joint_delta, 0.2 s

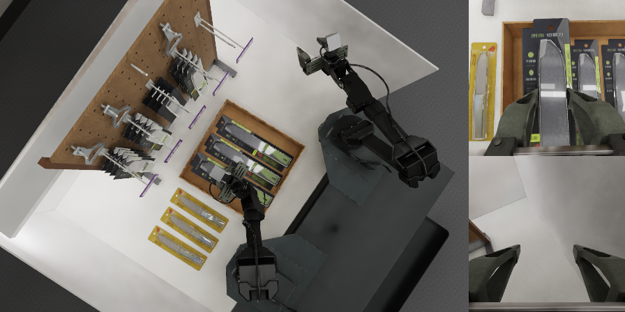R joints -29 -37 60 3 10 3, 288 -433 272, 75 -35 -56, -48 -87 -9, 68. L joints -52 9 44 -126 -31 78, 280 82 106, 49 3 -87, 7 -100 0, 38. Camera 251 54 1436, 3 -4 -100, -82 -57 0

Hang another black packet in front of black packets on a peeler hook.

R500500500500500500501 L498497494500497501462
